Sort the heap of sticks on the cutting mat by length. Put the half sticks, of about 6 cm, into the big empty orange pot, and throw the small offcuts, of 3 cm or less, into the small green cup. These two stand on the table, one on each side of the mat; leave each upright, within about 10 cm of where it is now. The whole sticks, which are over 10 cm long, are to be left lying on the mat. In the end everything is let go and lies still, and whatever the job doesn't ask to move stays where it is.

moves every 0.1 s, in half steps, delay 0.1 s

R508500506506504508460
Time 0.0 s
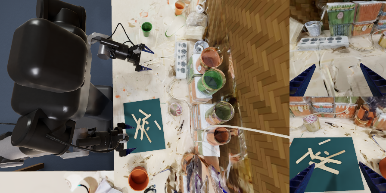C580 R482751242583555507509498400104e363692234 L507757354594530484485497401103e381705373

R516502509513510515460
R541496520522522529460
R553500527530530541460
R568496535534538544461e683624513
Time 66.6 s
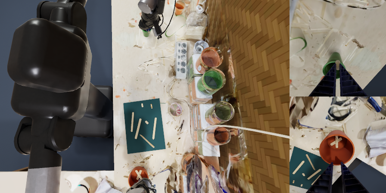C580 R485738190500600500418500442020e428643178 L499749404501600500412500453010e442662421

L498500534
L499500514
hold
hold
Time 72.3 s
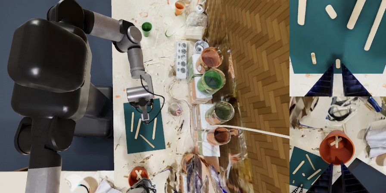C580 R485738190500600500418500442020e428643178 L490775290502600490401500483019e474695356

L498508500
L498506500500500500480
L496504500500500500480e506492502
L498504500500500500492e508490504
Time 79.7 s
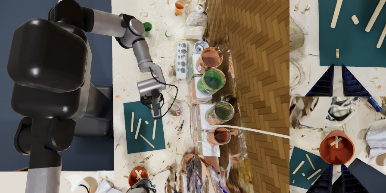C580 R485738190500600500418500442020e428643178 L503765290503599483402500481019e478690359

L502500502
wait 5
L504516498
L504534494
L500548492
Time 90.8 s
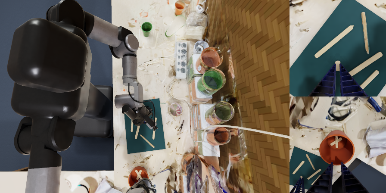C580 R485738190500600500418500442020e428643178 L497769263531589468428500430010e471698349

L500474498e518480499
L502490500
hold
hold
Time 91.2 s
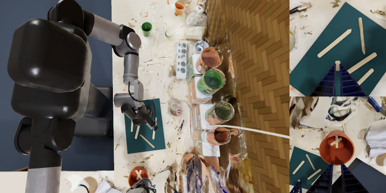C580 R485738190500600500418500442020e428643178 L497765263531589467428500430010e474695351

L499494522502500502490
L498486542504500504490
L500474580506500506490
L498464608506500506490
L502462624506500506490
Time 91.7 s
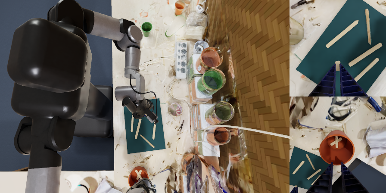C580 R485738190500600500418500442020e428643178 L497761279528592472429501430010e475693362

L496462622506502508490
L498466626508500508490
L498470626508500508490
L499476628506500508490e465468602
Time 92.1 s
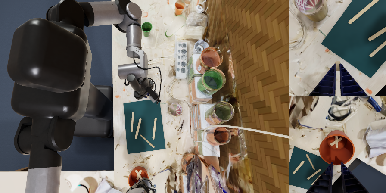C580 R485738190500600500418500442020e428643178 L497754306523595477428500430010e473685384

L501478628506500508490e455464600
L497484630509500510490
L501486630508500508490
L501492632508498508490
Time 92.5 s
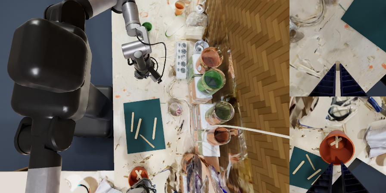C580 R485738190500600500418500442020e428643178 L497751333516597483428500431010e465675403

L501496632508498508490
L501496632508498508490
L501496634508498508490
L501498636508498508490e446448539
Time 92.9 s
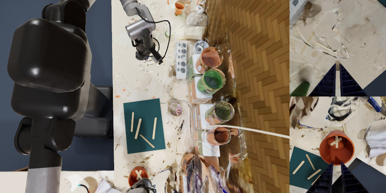C580 R485738190500600500418500442020e428643178 L496750360511599489427500431010e454662416

L503498638508498508490e451454529
L501498636508496508490
L503496638510496507490
L501498636510498509490
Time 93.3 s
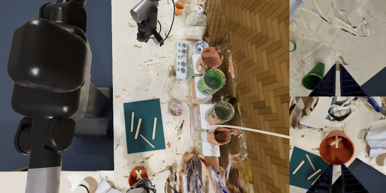C580 R485738190500600500418500442020e428643178 L496749388504600495427500431010e445653421

L503496634508496508490
L503498602506496506490
L502498574506496504490
L500500532
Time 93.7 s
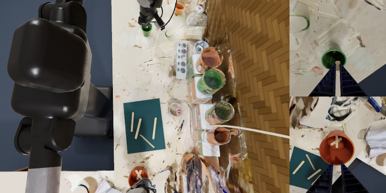C580 R485738190500600500418500442020e428643178 L497748409500600500428500431010e443649422

L499500512
hold
hold
L500514502
L498528502
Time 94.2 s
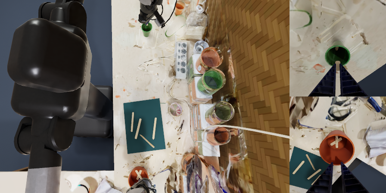C580 R485738190500600500418500442020e428643178 L497749411500600501428500430010e443650422

L498548498
L498558498
L498546498
L498530500
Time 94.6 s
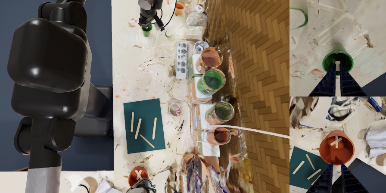C580 R485738190500600500418500442020e428643178 L496758410499600500428500430010e444655421

L502514500500500498514
L500506498500500500510
L500502498500500500507
hold
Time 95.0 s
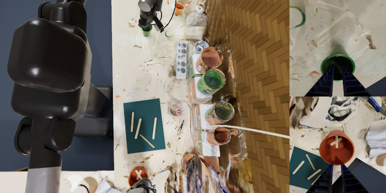C580 R485738190500600500418500442020e428643178 L496760411500600501428500430020e444657421

hold
hold
L500482498
L500462498
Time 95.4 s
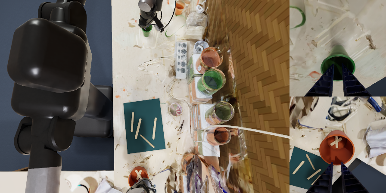C580 R485738190500600500418500442020e428643178 L496759410500600500429500430020e443654421

L502424502500502500540
L504396500500502500540
L508410500500502498527
L504440498500502498508
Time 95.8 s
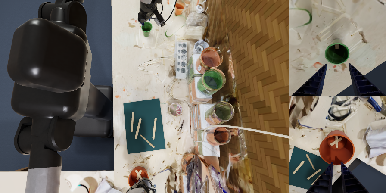C580 R485738190500600500418500442020e428643178 L496742411500600500428500430058e442646422

L500472500
L502490500
hold
hold
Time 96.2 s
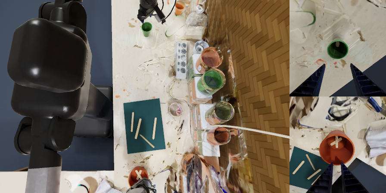C580 R485738190500600500418500442020e428643178 L496739411500600500428500430059e441643422

hold
hold
hold
hold
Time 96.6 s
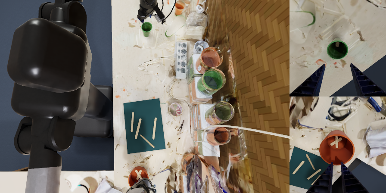C580 R485738190500600500418500442020e428643178 L496739410500600500428500431059e441643422

hold
hold
hold
hold
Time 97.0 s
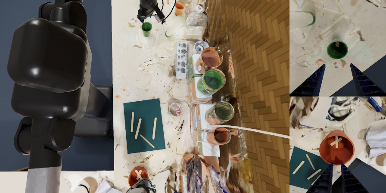C580 R485738190500600500418500442020e428643178 L496739410500600500428500431059e441643422

hold
hold
hold
hold
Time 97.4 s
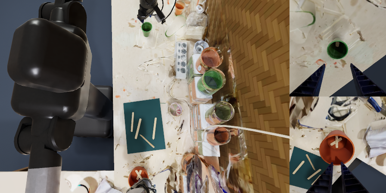C580 R485738190500600500418500442020e428643178 L496739410500600500428500431059e441643422

done
